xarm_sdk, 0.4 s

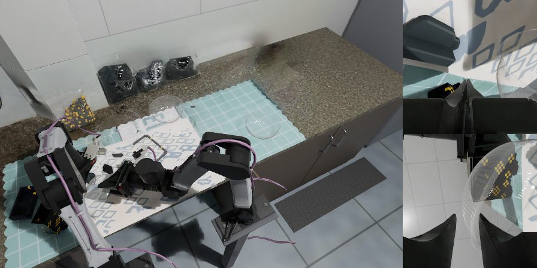R 257 176 147, 61 77 -17, -10 -14 -98, 28. L 356 263 48, -21 -14 -97, -81 -53 25, 0. Camera -218 61 901, 55 -28 -79, -45 -89 0
right.set_servo_cartesian([256.8, 176.5, 146.5, -100.0, -0.5, -38.4])
right.set_gripper_position(278)
left.set_servo_cartesian([356.1, 263.0, 47.8, 165.4, -0.2, -57.0])
left.set_gripper_position(0)

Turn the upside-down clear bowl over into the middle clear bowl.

right.set_servo_cartesian([259.6, 174.8, 147.5, -99.6, -0.5, -38.9])
right.set_gripper_position(275)
left.set_servo_cartesian([356.1, 265.3, 47.8, 165.8, 0.4, -57.2])
